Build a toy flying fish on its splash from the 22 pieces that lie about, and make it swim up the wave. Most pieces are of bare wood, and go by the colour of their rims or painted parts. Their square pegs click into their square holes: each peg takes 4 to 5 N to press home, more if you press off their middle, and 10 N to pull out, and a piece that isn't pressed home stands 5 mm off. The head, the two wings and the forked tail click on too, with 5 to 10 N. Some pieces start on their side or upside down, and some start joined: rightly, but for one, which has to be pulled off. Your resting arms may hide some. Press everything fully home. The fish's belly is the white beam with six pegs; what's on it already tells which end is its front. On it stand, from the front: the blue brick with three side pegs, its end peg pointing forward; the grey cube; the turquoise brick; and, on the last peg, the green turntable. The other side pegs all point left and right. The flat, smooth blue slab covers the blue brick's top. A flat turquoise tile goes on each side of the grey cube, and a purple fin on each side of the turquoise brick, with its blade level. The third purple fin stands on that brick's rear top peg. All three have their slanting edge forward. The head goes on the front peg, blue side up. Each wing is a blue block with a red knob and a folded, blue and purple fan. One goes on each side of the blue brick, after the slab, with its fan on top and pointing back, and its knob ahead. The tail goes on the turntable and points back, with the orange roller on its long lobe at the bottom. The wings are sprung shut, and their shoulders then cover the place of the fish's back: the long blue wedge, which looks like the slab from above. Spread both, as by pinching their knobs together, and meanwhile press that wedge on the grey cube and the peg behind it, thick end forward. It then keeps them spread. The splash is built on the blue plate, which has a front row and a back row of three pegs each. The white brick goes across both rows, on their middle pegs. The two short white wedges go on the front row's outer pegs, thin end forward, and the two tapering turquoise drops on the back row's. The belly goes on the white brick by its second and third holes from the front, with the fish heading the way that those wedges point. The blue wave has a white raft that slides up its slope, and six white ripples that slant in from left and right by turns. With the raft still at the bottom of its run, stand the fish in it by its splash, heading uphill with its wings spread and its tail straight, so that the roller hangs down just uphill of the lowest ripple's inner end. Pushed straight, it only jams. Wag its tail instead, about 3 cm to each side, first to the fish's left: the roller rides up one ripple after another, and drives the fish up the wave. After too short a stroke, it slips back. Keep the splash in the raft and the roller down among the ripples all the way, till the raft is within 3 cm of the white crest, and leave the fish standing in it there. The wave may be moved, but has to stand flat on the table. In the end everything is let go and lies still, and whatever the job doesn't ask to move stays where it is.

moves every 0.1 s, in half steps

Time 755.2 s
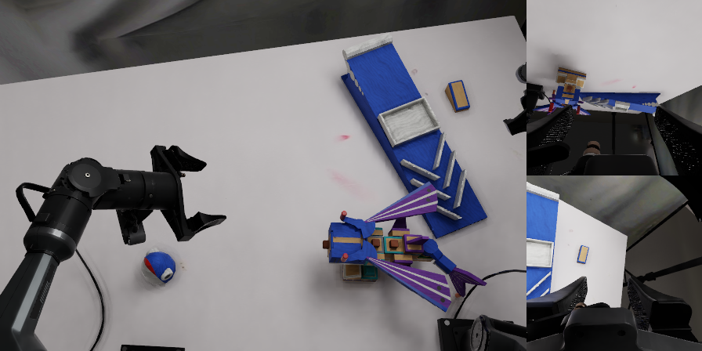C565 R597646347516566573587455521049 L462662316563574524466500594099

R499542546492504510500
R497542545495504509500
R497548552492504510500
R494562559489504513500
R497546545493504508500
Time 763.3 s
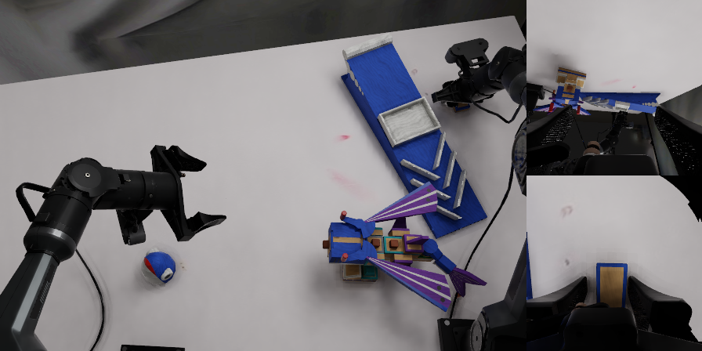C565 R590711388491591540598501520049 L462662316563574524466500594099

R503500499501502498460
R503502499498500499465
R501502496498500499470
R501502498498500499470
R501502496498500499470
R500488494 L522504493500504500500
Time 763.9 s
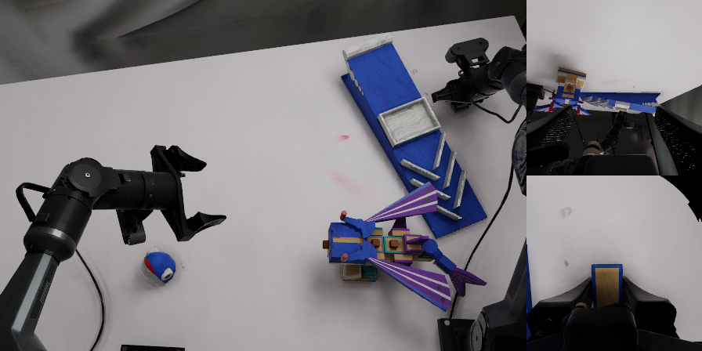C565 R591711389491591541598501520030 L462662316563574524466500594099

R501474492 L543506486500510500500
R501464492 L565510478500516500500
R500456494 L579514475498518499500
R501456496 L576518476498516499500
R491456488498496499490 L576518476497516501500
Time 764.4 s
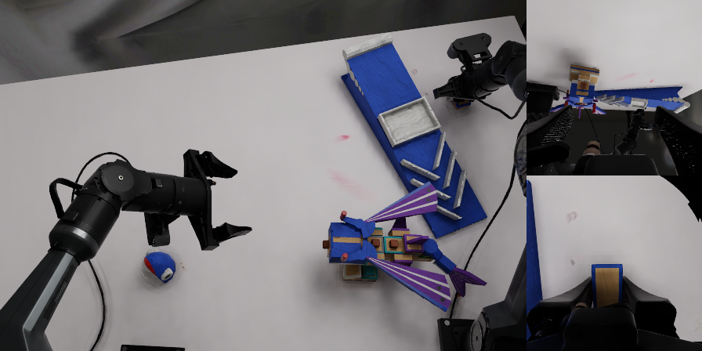C565 R590706388491591540598501520030 L476663311566574515479499598099

R482454479498492499490 L578518477497516501500
R475458474498488499490 L576516478497516501500
R463456460497482497490 L575514480498516499500
R450454449494476498490 L578512478500516500500
R442452442494474498490 L579512479500516500500
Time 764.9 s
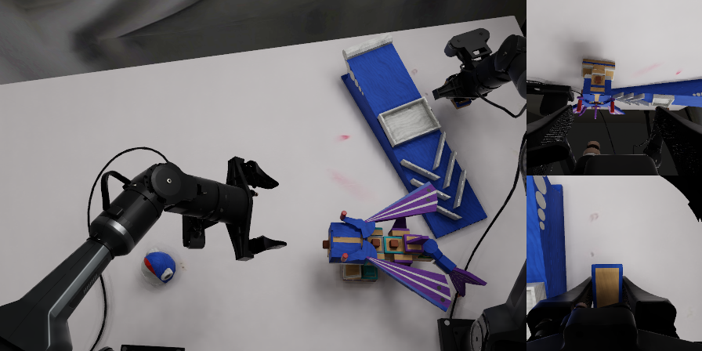C565 R585697382488591539596500529030 L491666305567574505493500600099

R441450439496472501490 L579514479500516500500
R440452436496472501490 L580514477498516499500
R440456435496472501490 L578514477498516499500
R441460433496472501490 L564510482500512500500
R442462429496472501490 L551508486500510500500
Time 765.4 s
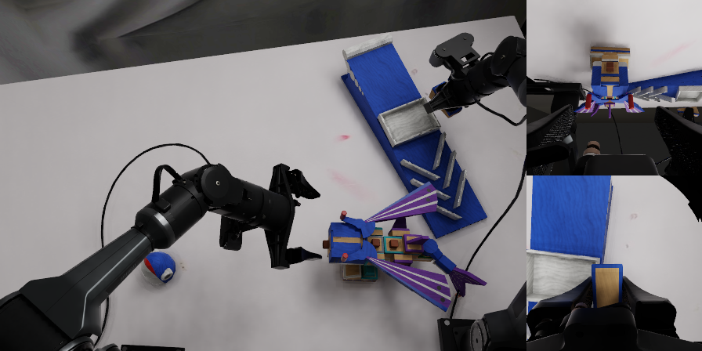C565 R575689372482592535589500545030 L505668301567574497505500600099

R442464429496472501490 L542508489500506500500
R443464427496472499490 L527506495
R444466425496470499490 L513504498
R444470423496470501490 L506504500
R446472419496470501490 L506504502
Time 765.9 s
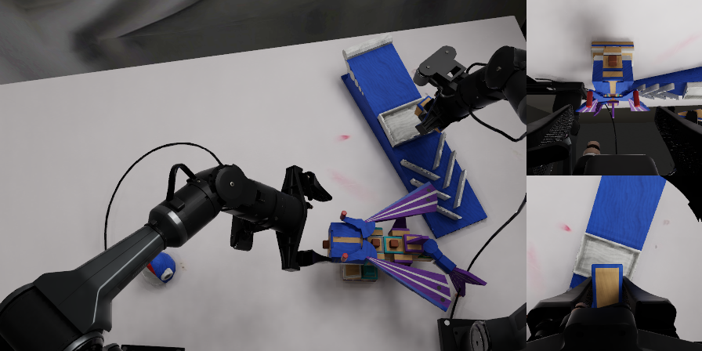C565 R564681360476592531579500561030 L510668299567574494509500600099

R448474418496470501490 L506504500
R450474419496470501490 L504502499
R451474417496470501490 L504502499
R450476414496470501490 L504502501
R451478415496470501490 L504504499
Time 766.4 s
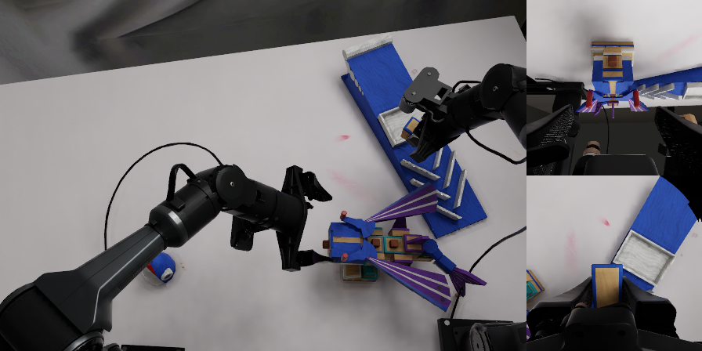C565 R553675343470592525563500577030 L510669299567574494508500600099

R454480414495470502490 L504502499
R455482410497468503490 L504502499
R457484411497468503490 L504502501
R458486409496468501490 L504502501
R458488407496468501490 L504504499
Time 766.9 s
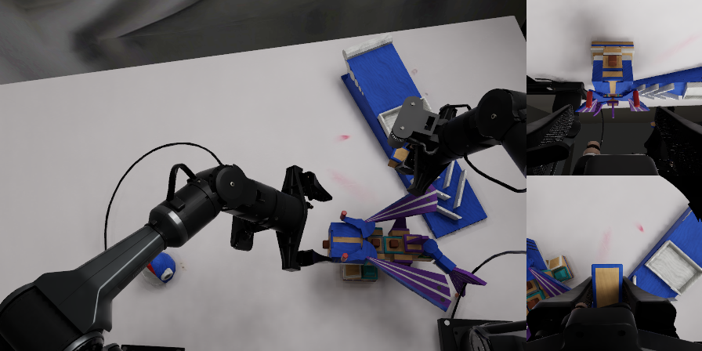C565 R545671330465592519548500588030 L510669299567574494508500600099

R460492408496468501490 L504504499
R464496405496468501490 L504504499
R466500403497466503490 L504504499
R467500406497468503490 L504502499
R470506415495470502490 L504502501
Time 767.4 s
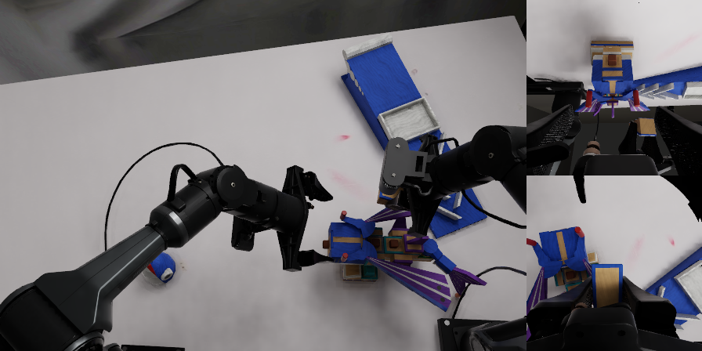C565 R537670311460591511525499597030 L510669299567574495508500600099

R477510426496474501490 L502502501
R484512437496480501490
R488512445496482501490
R489510454496486501490
R491508461497488501490
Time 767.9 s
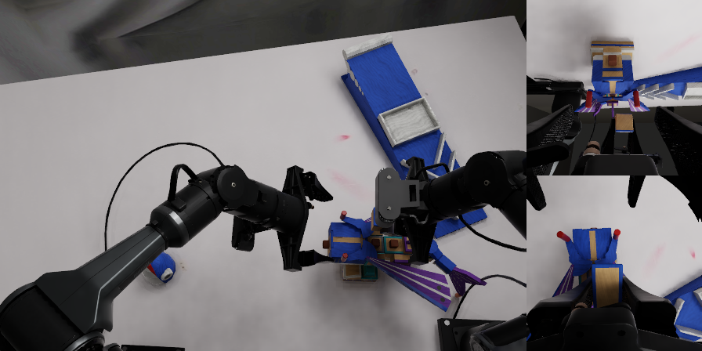C565 R533672302459591506513500599030 L510669299567574495508500600099

R492506468497490501490
R497510473496492501490
R498514480496496501490
R500518483
R499518485498496499490
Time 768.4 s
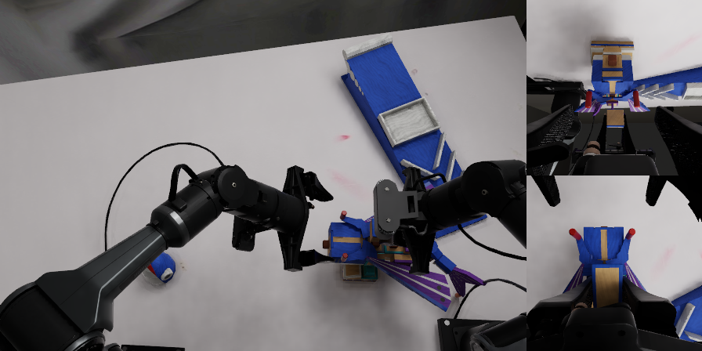C565 R533674299459591503510501600030 L510669299567574495508500600099

R498512489
R498506493
R500504494
R500504494
R500504494
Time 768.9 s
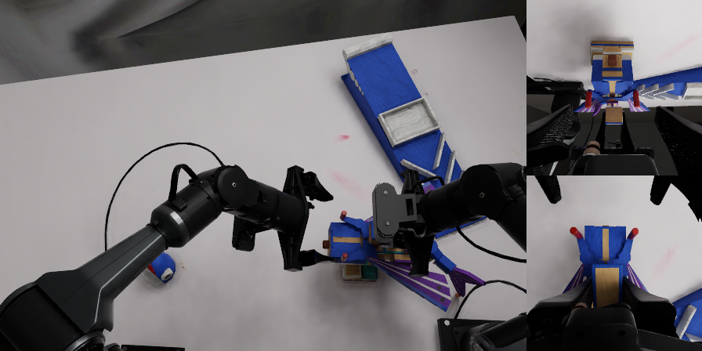C565 R533675298459591503508501600030 L510669299567574495508500600099

R500504494
R500502494
R500504494
R500502494
R500502494
R500502494
R500502494
R499500496
R499500496
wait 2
L514504496499500508500
L528506493497498514500
L532516492498498512500
